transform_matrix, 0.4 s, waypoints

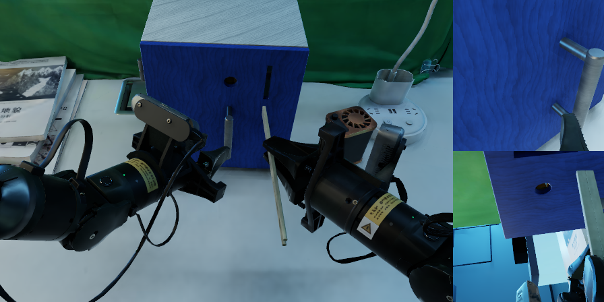R 330 -33 179, 76 64 -12, -13 -2 -99, 12. L 385 49 125, 74 -59 -33, -63 -78 -1, 34. Camera 7 41 516, 69 -3 -72, -1 -100 3
right matrix: 0.632 -0.134 0.763 0.330 -0.772 -0.022 0.635 -0.033 -0.068 -0.991 -0.117 0.179; gripper: 0.012
left matrix: 0.252 -0.627 0.737 0.385 -0.211 -0.779 -0.590 0.049 0.944 -0.007 -0.329 0.125; gripper: 0.034

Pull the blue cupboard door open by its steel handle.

right matrix: 0.630 -0.113 0.768 0.331 -0.774 -0.009 0.633 -0.034 -0.065 -0.994 -0.094 0.188; gripper: 0.000
left matrix: 0.253 -0.614 0.748 0.386 -0.195 -0.789 -0.582 0.047 0.948 0.001 -0.320 0.126; gripper: 0.033
